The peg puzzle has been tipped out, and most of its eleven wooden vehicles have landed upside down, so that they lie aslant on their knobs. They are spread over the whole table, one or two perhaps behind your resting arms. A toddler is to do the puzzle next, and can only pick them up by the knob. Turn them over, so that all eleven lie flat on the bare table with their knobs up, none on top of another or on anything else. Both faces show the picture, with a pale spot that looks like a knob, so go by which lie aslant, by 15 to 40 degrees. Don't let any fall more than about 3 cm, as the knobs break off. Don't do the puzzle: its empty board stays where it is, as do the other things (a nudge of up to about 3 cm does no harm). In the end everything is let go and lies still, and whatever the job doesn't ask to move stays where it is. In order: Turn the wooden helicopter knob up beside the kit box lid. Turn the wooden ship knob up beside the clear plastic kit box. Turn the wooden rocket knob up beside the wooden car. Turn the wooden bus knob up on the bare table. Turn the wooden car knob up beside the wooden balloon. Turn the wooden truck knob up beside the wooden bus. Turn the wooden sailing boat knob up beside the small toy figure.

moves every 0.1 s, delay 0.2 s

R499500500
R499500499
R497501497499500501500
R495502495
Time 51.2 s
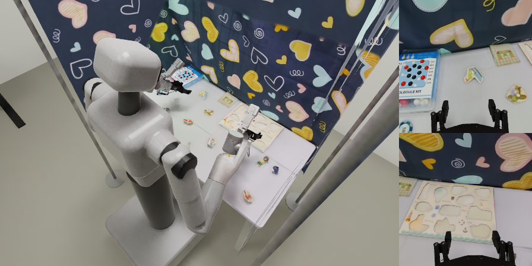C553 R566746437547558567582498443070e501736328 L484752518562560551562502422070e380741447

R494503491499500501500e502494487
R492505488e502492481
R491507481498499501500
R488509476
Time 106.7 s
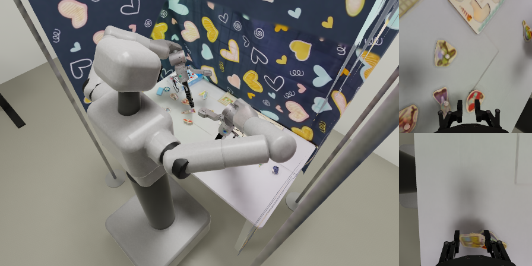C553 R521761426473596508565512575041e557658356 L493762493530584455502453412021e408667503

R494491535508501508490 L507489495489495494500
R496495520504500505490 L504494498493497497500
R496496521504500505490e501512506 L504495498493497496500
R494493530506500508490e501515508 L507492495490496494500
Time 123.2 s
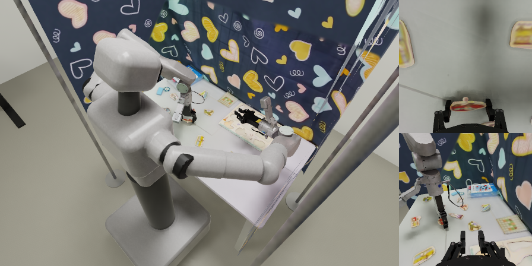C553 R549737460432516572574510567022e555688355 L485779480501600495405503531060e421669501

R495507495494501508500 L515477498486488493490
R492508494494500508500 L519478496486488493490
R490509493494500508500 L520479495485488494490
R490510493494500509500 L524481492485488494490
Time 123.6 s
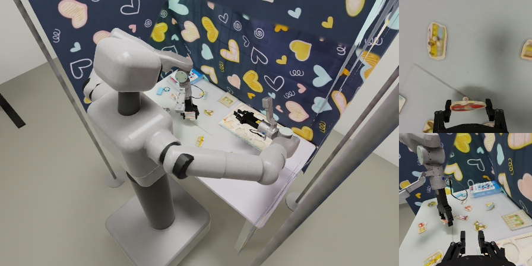C553 R548737460432514572573523565022e555689355 L489770478512596475402515514060e413669502

R489511493493501509500 L527482492486488494490
R487513493493501508500 L528484490486489494490
R486512492494500508500 L530485489485489494490
R486512493494500509500 L530488487485489494490e501519500
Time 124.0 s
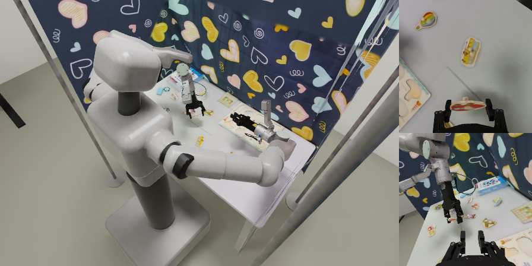C553 R543741458430512571569538562022e555691354 L500761473527586457404525491060e410672503

R486512494494500509500 L529490487486489494490e501521499
R485511495494500508500 L527492487485488494490
R487510497494501507500 L524494489486489495490
R491506498496500505500 L514498492491493497490
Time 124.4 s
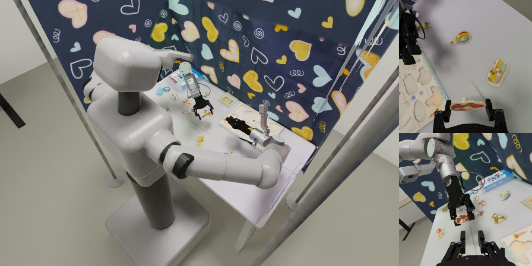C553 R538745456429510570564550558022e554692353 L512756468542573445409529470060e411678503

R493505498496500505500 L512498493492494497490
R493505499496501506500 L512496493490493496490
R492506499496500506500 L511498493490493497490
R495504499497500503500 L506500496495496498490
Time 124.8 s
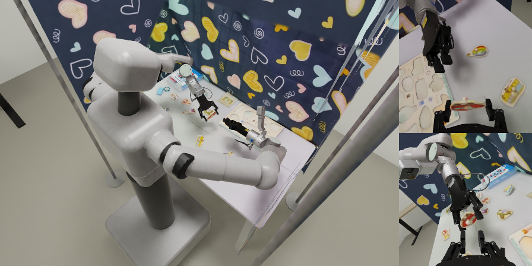C553 R535747455429509570561557555022e554693352 L518754465551563441414529457060e411682502

R496503500497500503500 L505500498495496498490
R496502500497500504500 L506498497493495497490
R496502501497500505500 L506499497491494497490
R496503500497500504500e497507498 L505499498493495498490
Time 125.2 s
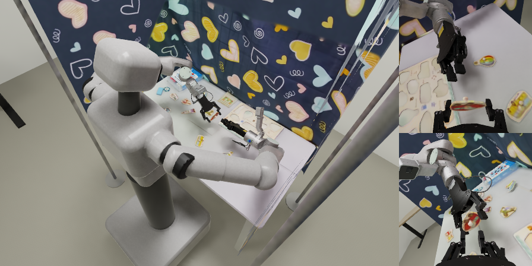C553 R533748456429508570558562552022e554694353 L521753463557555439419527448060e411686502

R496503501496500504500e497507498 L504500498493494498490
R496502503496501505500 L505499497492493497490
R497501501498501504500 L502500497494496498490
R498501500 L500500498
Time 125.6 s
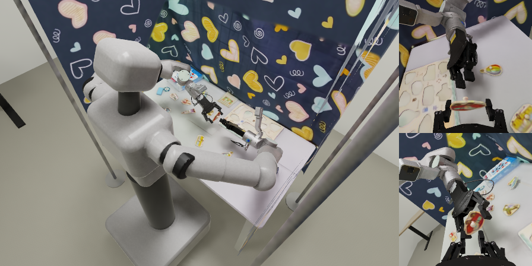C553 R531749456428507569554568549022e553696353 L524753462565545439426524438060e409689501

hold
hold
hold
hold
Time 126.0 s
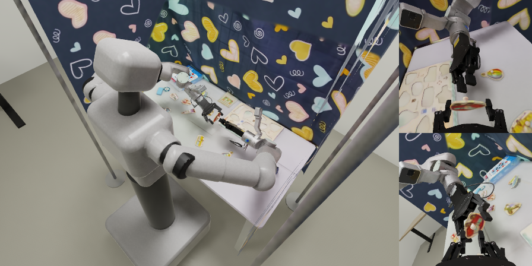C553 R530749457428506569553570548022e553697353 L525753461567542439427522435060e409691501

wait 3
R498500505
R496500510
R496499509
R496499507
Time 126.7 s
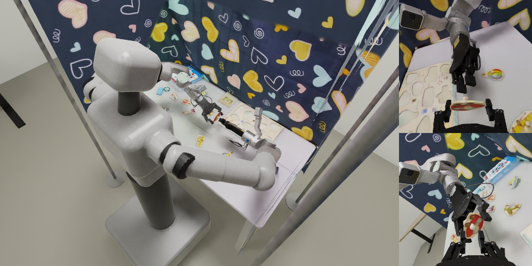C553 R530749458428506570552570548022e552697353 L525752461567542439427522435060e409691501

R496500506
R495499507
R497499505
R496499505
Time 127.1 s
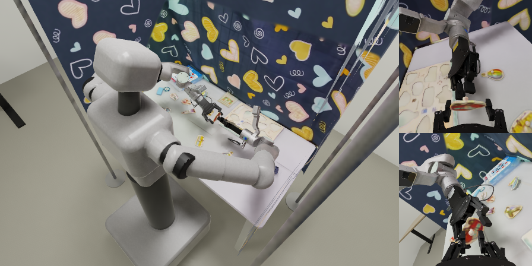C553 R528749460429506570552570548022e552698355 L525752461567542439427522435060e409691501

R495499506
R496499504
R497499503
R498499502
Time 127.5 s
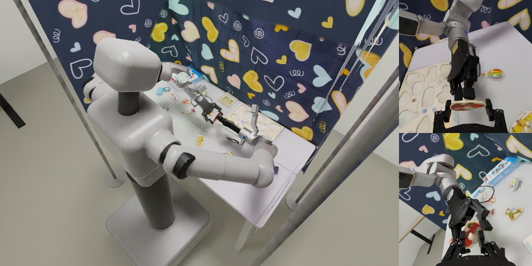C553 R527749462429506570552570548022e552698356 L525752461567542439427522435060e409691501

R499499502500500499478
R500499501500500499478
R500499500500500499488
R501499500500500500492
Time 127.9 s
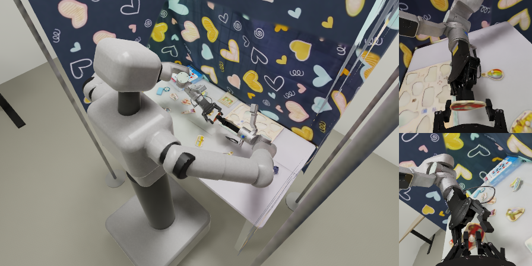C553 R526749463429506570552570548012e552698357 L525752461567542439427522435060e409691501

R501499500500500500492
R500499500500500500492
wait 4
L500500500500500500514
L500500500500500500511
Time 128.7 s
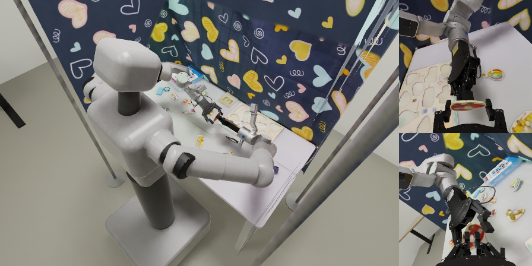C553 R526749463429506570553570548009e552698356 L525752461567542439427522435060e409691501

L500500500500500500510
hold
hold
hold
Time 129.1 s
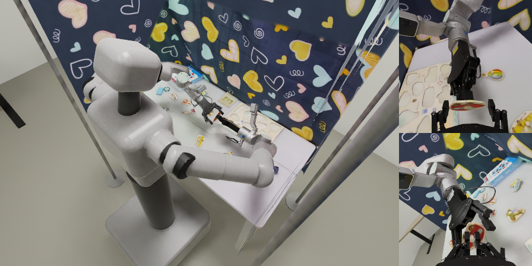C553 R526749463429506570553570548009e552698356 L525752461567542439427522435069e408691501

hold
R503501497 L495501504
R506500494 L491501508
R507501494498500497492 L491502508502503500500
R506502496497499494492 L494502505503506501500
R504499497496497492492 L497500504504509502500
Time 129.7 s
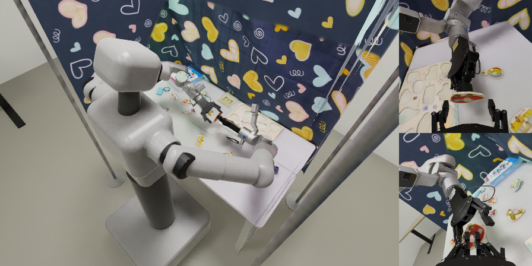C553 R527749462428505570552570548009e552698356 L523752463567542439427522435069e407691501

R504499497495497491492 L498499503505511502500
R505499497495497490492 L499499503506512502500
R505500496495497489492 L498500503506512502500
R504500496495496489492 L498500502506512502500
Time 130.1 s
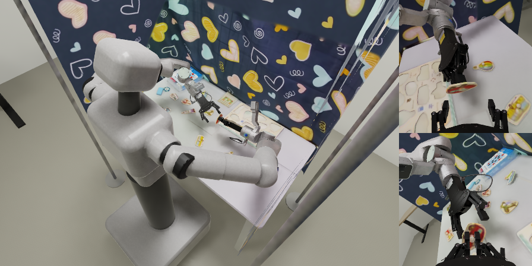C553 R529750460428519566559567545009e554693354 L520754464557547433418523447069e411689501

R504500496495496490492 L497500502505512502500
R504500496495497490492 L496500502505512502500
R504501495495497489492 L494501503506511502500
R504502495495497489492 L491501503506511502500
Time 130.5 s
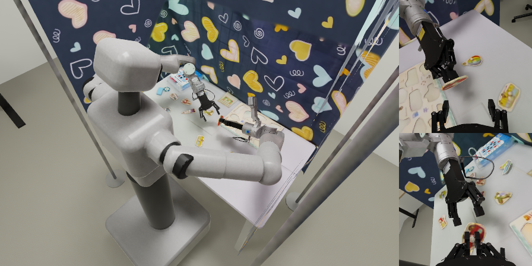C553 R530751458428535561566562543009e556687354 L518754465543554428410523464069e418687501

R504502496495497490492e501493498 L489501503505512502500
R503503496495496490492e501494499 L485501505505512502500
R503503497495497490492 L482502506506512502500
R502504496495497490492 L477502507506512502500
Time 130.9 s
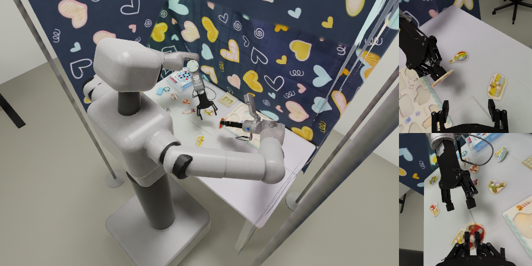C553 R531753456432550554573555541009e557683353 L513755466529561426404522481069e422686500

R501505496495496490492 L474502508506512502500
R501506496495496490492 L469502510505511502500e496483503
R501506497495497490492 L465502511505511502500e494480504
R499503499497498494492 L475501509504508502500
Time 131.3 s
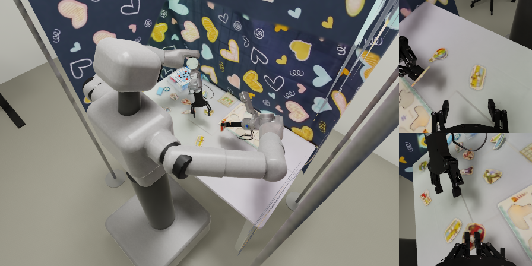C553 R533755454438563546578547541009e557680353 L503756469514567427402520499069e423683500

R499503499498498494492 L476501509503507501500
R500506498496497493492 L470502510504508501500
R499505498496497494492 L468502511504507502500e491482503
R499504499497497494492 L469501510503507501500e493479502
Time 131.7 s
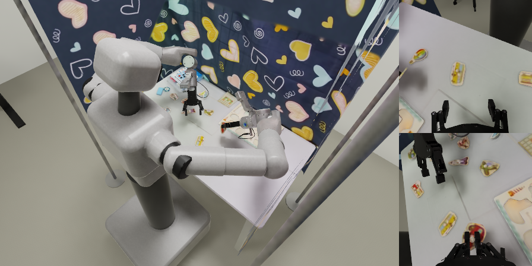C553 R533757453443570542581542541009e557677354 L494757472505570429402518510069e421679501

R499505498497497493492 L466501513504508502500
R499505498497497493492 L464502514504508502500
R499503500498498496492 L478500508502505501500
R499503500498499496492 L478500508502505501500e495486500
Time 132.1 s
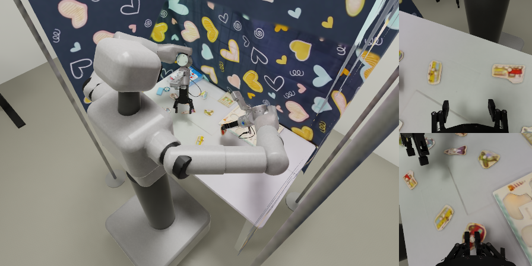C553 R533760451449578535584536542009e557675356 L478758477495574433404514523069e416672502

R499505499497498494492 L471501510503507501500e493483500
R498506498496497493492 L465502513504507501500
R498504500498498496492 L476501509502504501500
R499503500498498496492e499502504 L476501508501505501500
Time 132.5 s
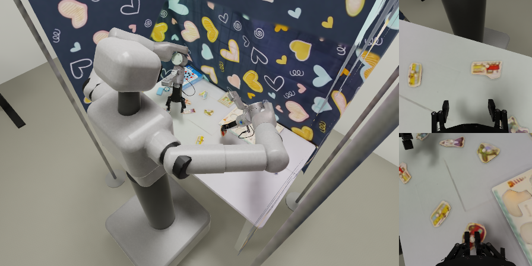C553 R533761451454583531585531542009e557674358 L467759481488577437406511532069e412668502

R500505499497498494492 L470501511503507501500
R497506500497498494492 L465502514504507501500e484491500
R497505500498498496492 L477500508502505501500e491492499
R498504499497498495492 L477501508502505501500
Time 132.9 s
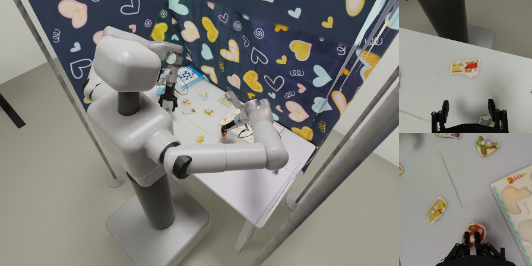C553 R533763450460587527586527543009e557674360 L456760485482579441409509540069e406667503

R500505499496498494492 L470502511503507501500
R498505500497497494492 L465502513503508502500
R499507500497497492492 L466502512503509502500
R498507499496497492492 L466503513504509502500
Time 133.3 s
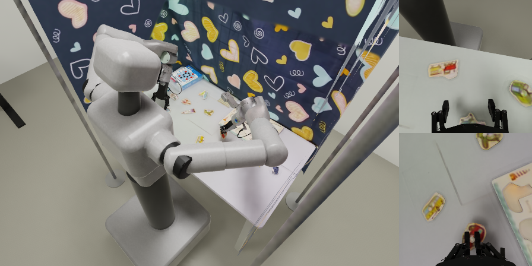C553 R533765450464591523587523543009e557674362 L447761489476580445412506547069e402665503

R497505500496497494492 L473502510503507501500
R499505500496497493492 L476502509503508501500
R500506500496497492492 L477502509503509502500
R498505501497497494492 L480502507503507502500
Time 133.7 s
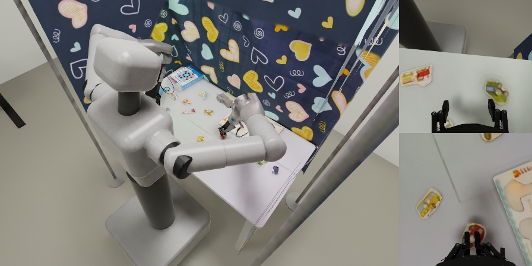C553 R533768449474595516588516545009e556673367 L433763495467582454419500558069e395664502

R498504501497497494492 L483502506503507501500
R500504500497497493492 L486502505503507501500
R499503500497498494492 L489501503502506501500e500493499
R499503501498498496492e496490513 L492501502502505501500e502492499
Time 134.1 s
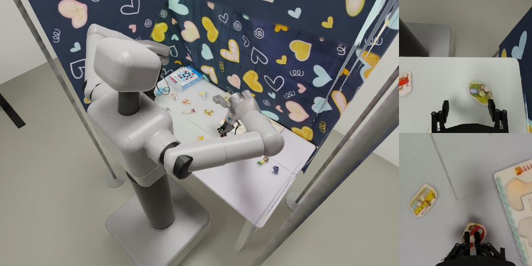C553 R533770449482598511588511547009e555672371 L425764498461583460425496565069e392664502

R499503501497498496492e495488515 L493500503502506501500
R502502501497497493492 L494501503502507501500
R501502502497497493492 L494502502503508501500
R499502501498498495492 L496501501502506501500
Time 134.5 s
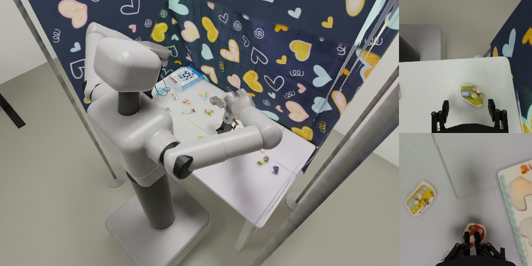C553 R533771448489599506587507549009e554670376 L421765499456584467431492572069e392662501

R500503501498498495492 L497502499502505501500e505496500
R500504501497498495492e492489517 L497503501503507501500e507495500
R498503501498499497492e493489515 L499501500501505501500
R502499503
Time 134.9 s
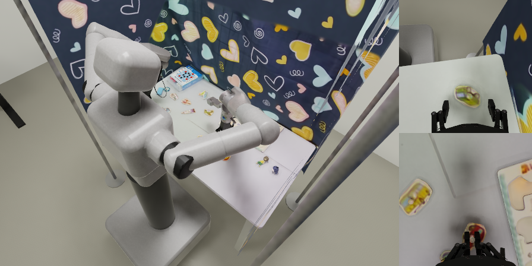C553 R533772448496600503586502551009e553669379 L419766500453584473436489576069e392662501

R502499502
hold
hold
hold
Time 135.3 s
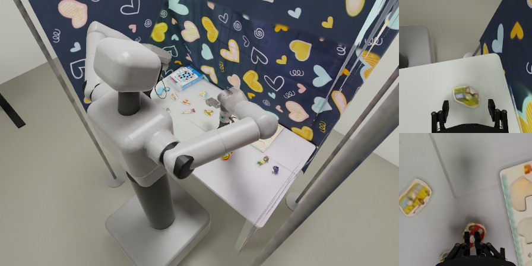C553 R533773448498600501586501551009e551667382 L419766500452584476440487579069e394661501

R500507501 L496511498
R500514501 L491523497500501500500
R499516499 L490526495
R499515498e496500508 L492522495500501500500
R499511498e496496508 L496517497
R502506499 L497513497
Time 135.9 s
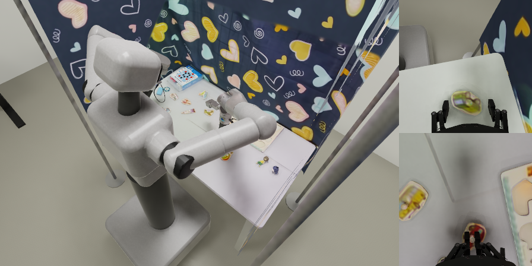C553 R533777449498600501586501551009e550668384 L416773500451584478441487580069e393666502

R501503501 L498509499
R501503501 L499507500
R500503500 L500505500
R499503499 L500503500
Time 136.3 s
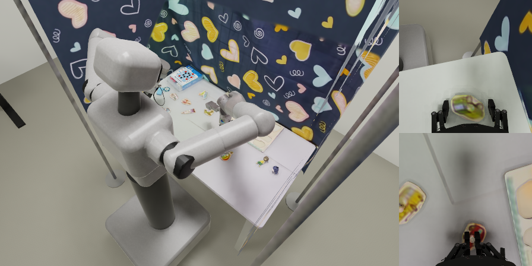C553 R533779449499600501586501552009e549668386 L415778499451584478442487580069e392669502

R499502499499499500514e497495504 L500501500500501500460
R499502499500500500514e497495504 L500501500500501500460
R501500500500500500511 L500501500500500500460
L499501500500500500460
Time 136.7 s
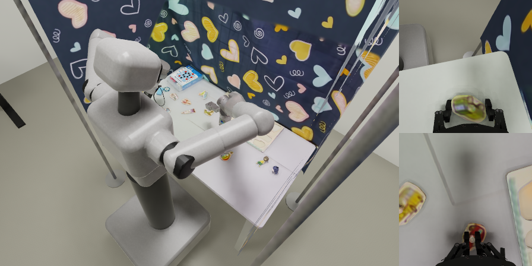C553 R533780449498600501586501552014e549668386 L415779499451584478442488580058e392670502

L499501500500500500460
L500501500500500500460
hold
R500496500500502503500 L501497500500501501490
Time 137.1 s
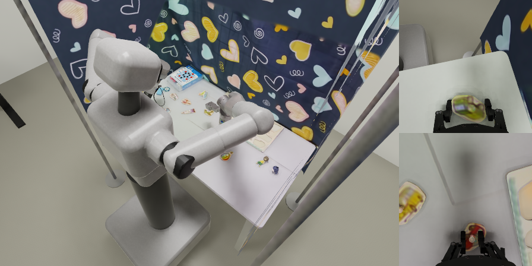C553 R533780448498600500585501552021e549667387 L415779499451584478442488581057e393670502

R499493500499504505500 L503492499499501502490
R501490501499506508500 L508488499498501500490
R501489501499507510500 L511487499498501498490
R502489501499509511500 L514486496498500496490
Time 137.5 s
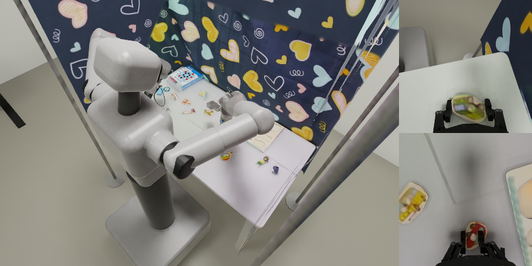C553 R532779448493600499587507549021e549666386 L416777498450583477443488581057e394669502

R501488500499509511500 L517485493497500496490
R501488500500508511500 L522484489496499495490
R501487500500508511500 L526485488496499494490
R501488499499508510500 L530486486497499494490
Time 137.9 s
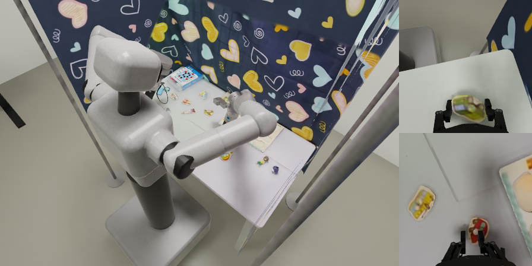C553 R532774448477597499590521539021e550665383 L422772496454585473441494581057e395666502

R500488499499508510500 L533486484497499494490
R500492500499505507500 L524490489498499495490
R501493499499505506500 L523491489498499495490
R499492498499506507500 L528490485497498494490
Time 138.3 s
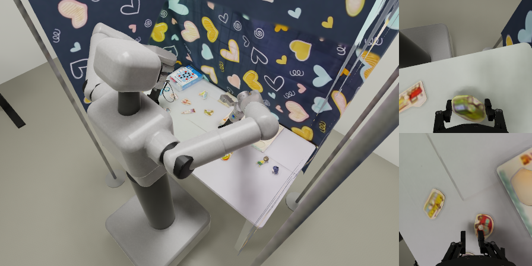C553 R531770448464593501589534530021e552665381 L432767490461586468440502580057e398663502

R499492498499506507500 L529490485497499494490
R499493498499505507500 L529491485497499494490
R498493497499505508500 L531492483497498493490
R498493497499506508500 L530492483497498493490
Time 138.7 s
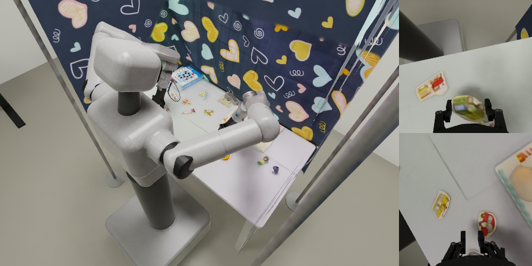C553 R531767447457590503588542524021e552665379 L442763485468587464438509578057e400662502

R498493497499506508500 L530493482497498493490
R498493497499506508500 L532493481496498493490
R498493497499506507500 L530493481496498493490
R498493496498506508500 L530494483497497492490e502510502
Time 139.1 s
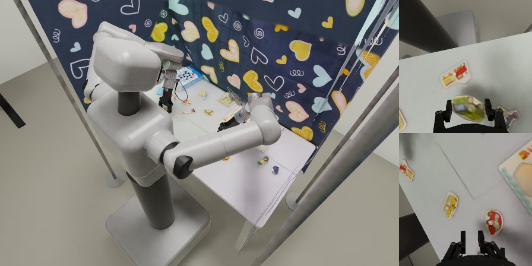C553 R530763447446584506584552516021e553666377 L456760478479588458437520575057e403662502

R497493496498506509500 L532494482496497491490e501512502
R498495497499505507500 L528495482496497492490
R497494497499505508500e501499496 L529495483496496491490
R496493497499506509500e501500495 L531494482496496490490
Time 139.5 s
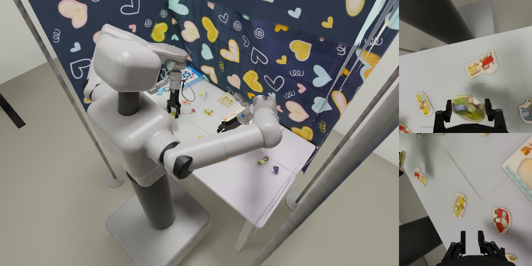C553 R529760446438578509578561509021e554667374 L468758471491588453436531571057e405665503

R500495496499505506500 L525495484496497492490
R498494497499506507500 L525496484496497491490
R495493496498507510500 L529496482495496488490
R496496496499505508500 L520496485496497491490e495515501
